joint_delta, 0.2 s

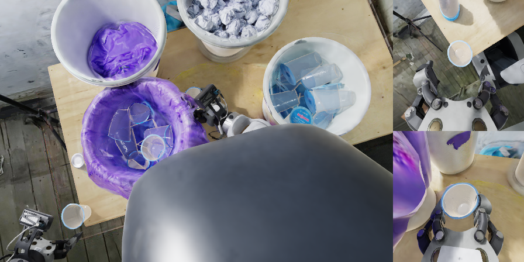R joints -89 -67 58 -101 -65 -1 15, 409 -28 73, 72 58 -38, 56 -81 -18, 69. L joints 30 38 27 -128 42 -13 3, 121 422 132, 42 -25 -87, -49 -87 1, 100. Camera 177 17 957, 15 -4 -99, -24 -97 0

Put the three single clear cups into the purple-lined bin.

R448514516456484547475493 L500500500500500500500501
